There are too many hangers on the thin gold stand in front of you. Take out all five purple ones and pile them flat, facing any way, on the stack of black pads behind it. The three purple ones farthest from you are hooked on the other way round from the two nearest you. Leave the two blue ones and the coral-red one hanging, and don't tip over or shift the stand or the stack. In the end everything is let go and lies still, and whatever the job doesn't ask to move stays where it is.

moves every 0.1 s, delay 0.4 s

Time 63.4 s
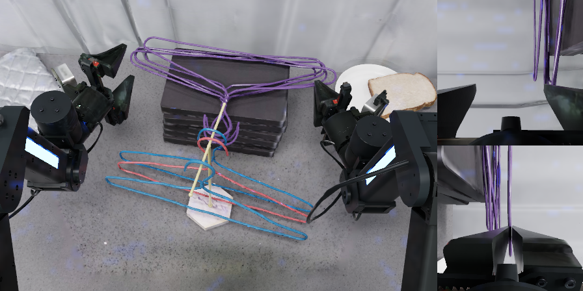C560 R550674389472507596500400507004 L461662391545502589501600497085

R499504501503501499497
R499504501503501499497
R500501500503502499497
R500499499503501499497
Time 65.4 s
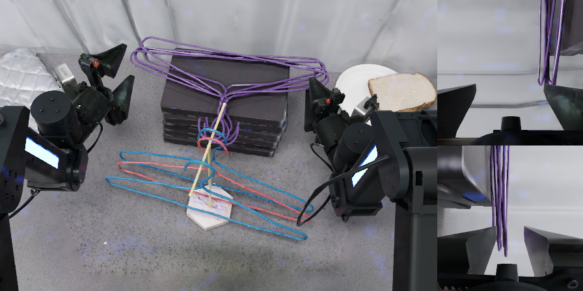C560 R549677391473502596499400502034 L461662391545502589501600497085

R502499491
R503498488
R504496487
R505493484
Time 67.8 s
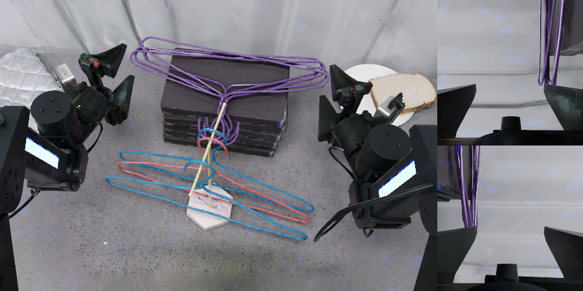C560 R552660379474503597499400502084 L461662391545502589501600497085

hold
hold
hold
hold
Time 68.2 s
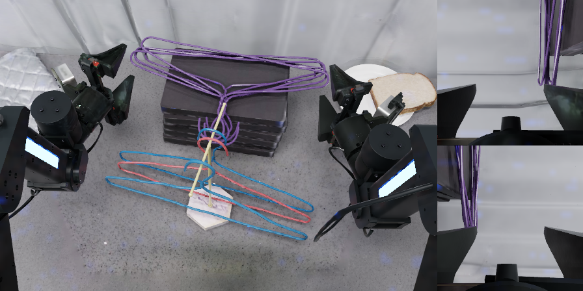C560 R552660379474503596499400502084 L461662391545502589501600497085

done
